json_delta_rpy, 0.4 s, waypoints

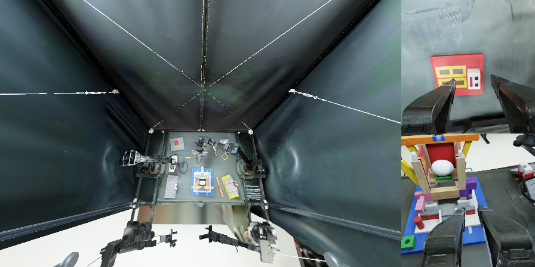R 28 22 155, -96 12 -23, 12 99 1, 14. L 25 268 38, 1 -3 -100, -99 12 -1, 44. Camera -180 15 1234, 43 -1 -90, 1 -100 1

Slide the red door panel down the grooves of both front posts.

{"right": {"position": {"x": 0.0, "y": 0.1, "z": 0.2}, "rotation": {"roll": 0.0, "pitch": 0.1, "yaw": 0.1}, "grip": 0.23}, "left": {"position": {"x": -0.3, "y": 9.8, "z": -15.8}, "rotation": {"roll": 1.6, "pitch": 0.1, "yaw": 0.0}, "grip": 0.70}}
